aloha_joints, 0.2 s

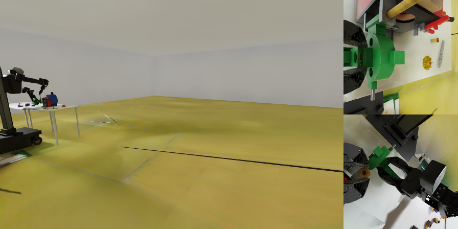R joints -78 -35 81 -95 -19 15 81, 394 -11 274, -35 39 -85, 75 66 0, 20. L joints -24 51 -53 -118 14 33 -47, 318 26 124, -5 -70 -71, -100 6 1, 38. Camera -1644 -3842 562, 90 38 -21, 39 -92 0
[-0.426, 0.885, -0.922, -2.058, 0.245, 0.568, -0.819, 0.41, -1.357, -0.610, 1.418, -1.659, -0.337, 0.255, 1.416, 0.22]

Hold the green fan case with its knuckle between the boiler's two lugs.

[-0.426, 0.885, -0.922, -2.058, 0.245, 0.568, -0.819, 0.00, -1.345, -0.606, 1.424, -1.650, -0.330, 0.241, 1.407, 0.19]
